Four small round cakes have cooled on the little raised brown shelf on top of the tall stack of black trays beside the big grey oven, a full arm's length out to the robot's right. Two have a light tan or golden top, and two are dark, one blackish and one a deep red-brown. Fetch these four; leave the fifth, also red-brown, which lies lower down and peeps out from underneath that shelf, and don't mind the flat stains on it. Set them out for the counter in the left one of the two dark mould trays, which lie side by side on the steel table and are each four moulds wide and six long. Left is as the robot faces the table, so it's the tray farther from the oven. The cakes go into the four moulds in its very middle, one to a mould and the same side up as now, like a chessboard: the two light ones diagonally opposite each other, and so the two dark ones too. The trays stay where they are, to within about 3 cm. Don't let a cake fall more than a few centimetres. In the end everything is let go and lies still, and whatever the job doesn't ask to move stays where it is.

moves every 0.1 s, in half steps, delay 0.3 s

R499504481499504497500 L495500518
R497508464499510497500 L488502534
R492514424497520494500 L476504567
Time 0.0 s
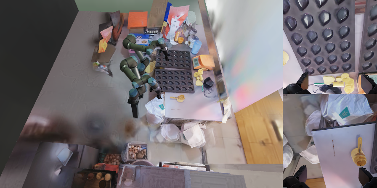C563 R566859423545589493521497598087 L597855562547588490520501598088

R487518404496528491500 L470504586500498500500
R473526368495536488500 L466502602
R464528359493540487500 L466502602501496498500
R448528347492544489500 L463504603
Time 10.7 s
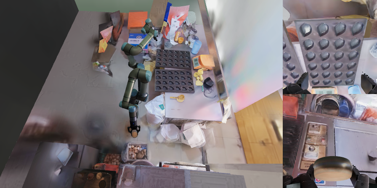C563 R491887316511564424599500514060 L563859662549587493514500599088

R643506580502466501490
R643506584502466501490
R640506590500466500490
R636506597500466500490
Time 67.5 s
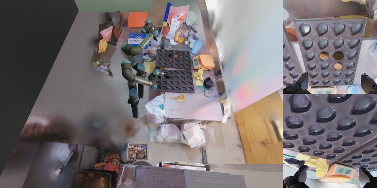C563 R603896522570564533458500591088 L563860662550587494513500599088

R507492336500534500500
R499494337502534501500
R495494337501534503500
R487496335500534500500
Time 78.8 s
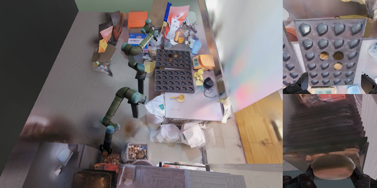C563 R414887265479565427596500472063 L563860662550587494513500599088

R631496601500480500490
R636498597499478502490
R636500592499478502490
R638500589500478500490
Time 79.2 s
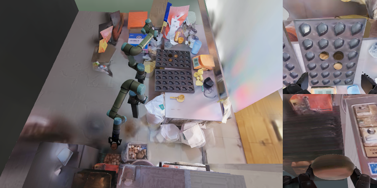C563 R437886284487565425598500482063 L563860662550587494513500599088

R641500588498478499490
R646502584500476500490
R645504581500474500490
R648504576500472500490
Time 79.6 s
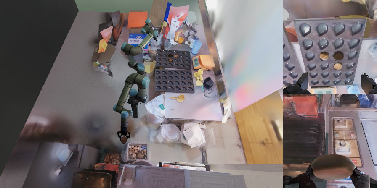C563 R461886301497565424600500495063 L563860662550587494513500599088

R648504576498472499490
R651504575498470499490
R650502577499470502490
R649504578500468500490
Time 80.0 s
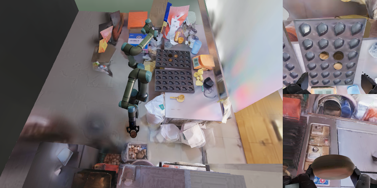C563 R488887315509565424599500512063 L563860662550587494513500599088

R648502580500468500490
R643502584500466500490
R641502588500466500490
R637504595500464500490
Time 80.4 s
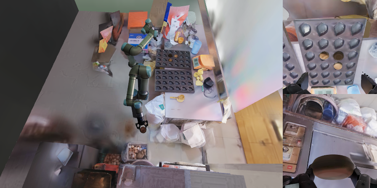C563 R514888329523564427595500530063 L563860662550587494513500599088

R636504601500464500490
R629504609500462500490
R623504612500464500490
R615504622500462500490
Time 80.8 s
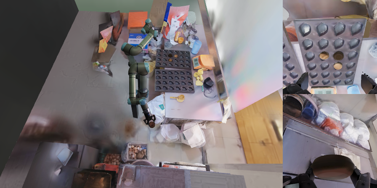C563 R540888345539564434586499550063 L563860662550587494513500599088

R611504626500464500490
R602504633500462500490
R599504635500464500490
R591502640498464499490
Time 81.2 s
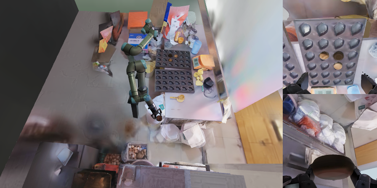C563 R562889365553565445573500569063 L563860662550587494513500599088

R587504645498464499490
R578502647498464499490
R575504649500464500490
R569502651500464500490
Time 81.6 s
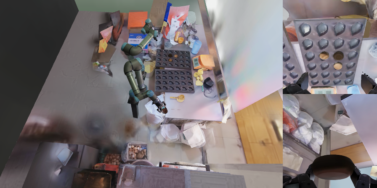C563 R579890389564564458555500584063 L563860662550587494513500599088

R566504653500464500490
R560504655500464500490
R555504656500464500490
R546504659500464500490
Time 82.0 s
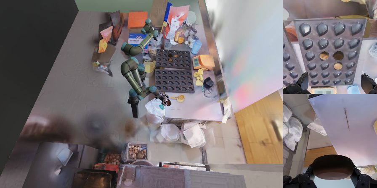C563 R593891416572564474535500594063 L563860662550587494513500599088

R543504661500464500490
R533504663500464500490
R528506662500464500490
R518506664498464499490
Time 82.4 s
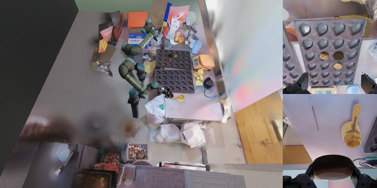C563 R602892445576565491512500599063 L563860662550587494513500599088

R513506665499464497490
R503508667501466498490
R497508666500466500490
R491510664500468500490
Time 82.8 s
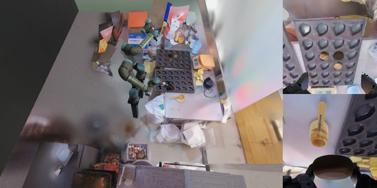C563 R607893474576565508490500599063 L563860662550587494513500599088

R486510664500468500490
R484514663500468500490
R484514665500468500490
R486516664500470500490
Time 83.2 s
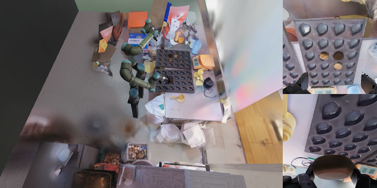C563 R606895504573565524469500595063 L563860662550587494513500599088

R488518665501472498490
R496520663501474498490
R503524662500476500490
R516526660500478500490
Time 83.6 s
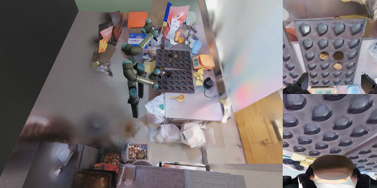C563 R604898534566565538451500587063 L563860662550587494513500599088

R525530661500480500490
R538536654500482500490
R546540652500484500490
R559546645500488500490
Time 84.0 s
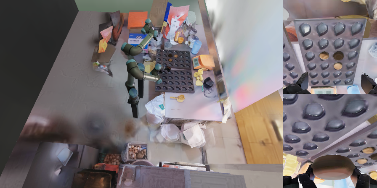C563 R605902563560565547438500579063 L563860662550587494513500599088

R564550644500490500490
R573554637500492500490
R575556631500492500490
R583560626
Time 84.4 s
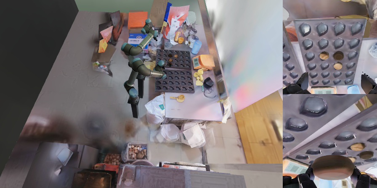C563 R614910590555565553431500573063 L563860662550587494513500599088

R585564623
R588568618500498500490
R589570616
R584566604
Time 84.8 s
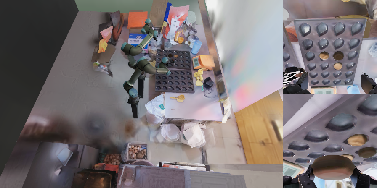C563 R629920614553564555428500570063 L563860662550587494513500599088

R576560593
R555548565
R539536549
R517518523
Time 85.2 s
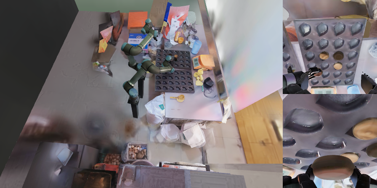C563 R644932634553564555428500569063 L563860662550587494513500599088

R508506511
hold
hold
hold
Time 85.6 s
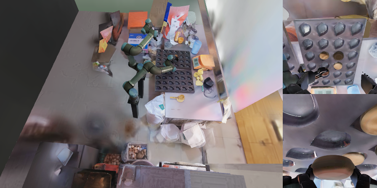C563 R651938642553564555428500569063 L563860662550587494513500599088

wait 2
R503514502
R504532505
R506552506
R505562503
R503550502
R502538501
R500518500
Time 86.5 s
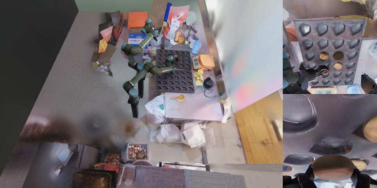C563 R652944643553565555428500569063 L563860662550587494513500599088

R500510500
R500502500500498500525
R500502500500498500525
R500502500500500500525
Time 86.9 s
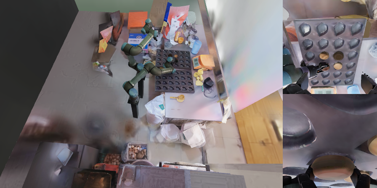C563 R652949643553564555428500569063 L563860662550587494513500599088

R504504497500502500517
R503502499500500500505
hold
hold
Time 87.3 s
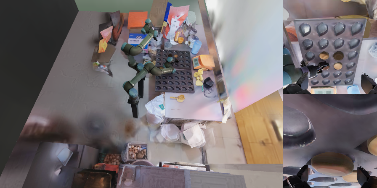C563 R652949643553564556428500569085 L563860662550587494513500599088

hold
hold
R494482494
R491466488
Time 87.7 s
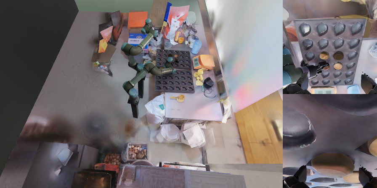C563 R652950643552564556427500569088 L563860662550587494513500599088

R474430469
R463406456
R440384435
R435376424
R432386421
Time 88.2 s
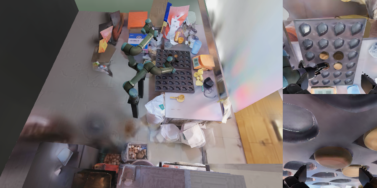C563 R649943640552565555427500569088 L563860662550587494513500599088

R440400427
R454432447
R467448461
R485476482
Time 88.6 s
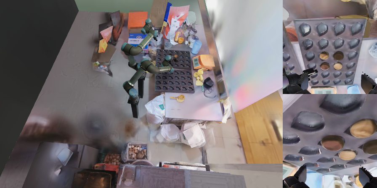C563 R638923626552565556427500569088 L563860662550587494513500599088

R492486493
R499496502
hold
hold
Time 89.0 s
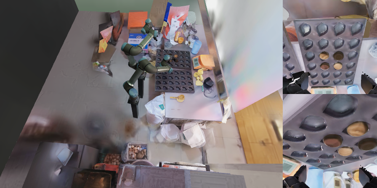C563 R633915620552565556427500569088 L563860662550587494513500599088

hold
hold
hold
hold
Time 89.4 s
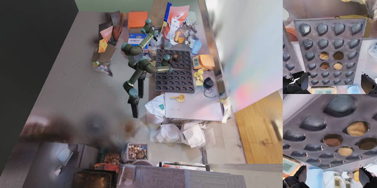C563 R633915620552565556427500569088 L563860662550587494513500599088

hold
hold
hold
hold
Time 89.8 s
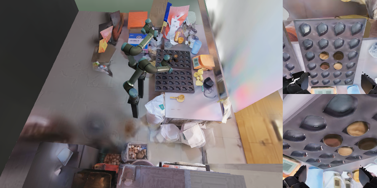C563 R633915620552564556427500569088 L563860662550587494513500599088

hold
hold
hold
hold
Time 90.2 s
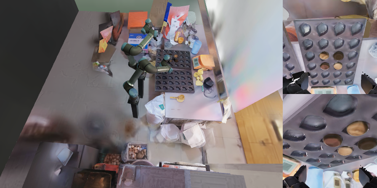C563 R633915620552564556427500569088 L563860662550587494513500599088

done
